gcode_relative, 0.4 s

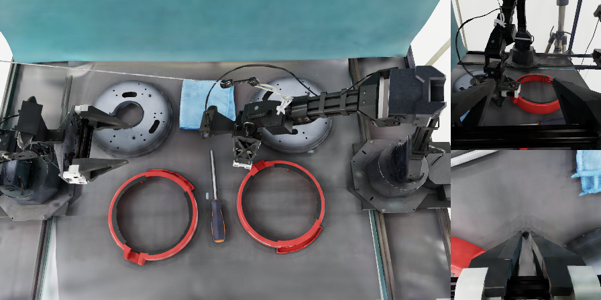R 81 -86 22, 0 0 -100, 98 -22 -1, 6. L -3 174 296, -1 -100 1, -100 1 6, 69. Camera -263 -14 958, 34 -2 -94, -2 -100 1

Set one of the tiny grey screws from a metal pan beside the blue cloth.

T1 G91 G1 X0.2 Y0.0 Z-5.6 A0.0 B0.0 C0.0 S0.0
T2 G91 G1 X0.0 Y0.0 Z-0.3
